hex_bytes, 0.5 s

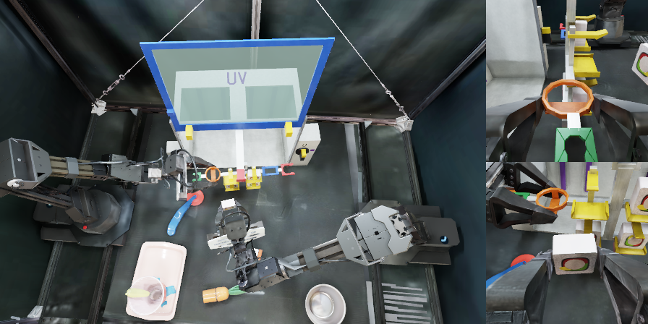R -35 822 211, -23 30 93, 97 0 24, 37. L -85 841 313, 96 26 8, 7 3 -100, 45. Camera 1000, 1 92 39, 100 -1 0

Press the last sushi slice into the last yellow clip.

8808588A671B823856FFF7E58078047F67E8803FFF
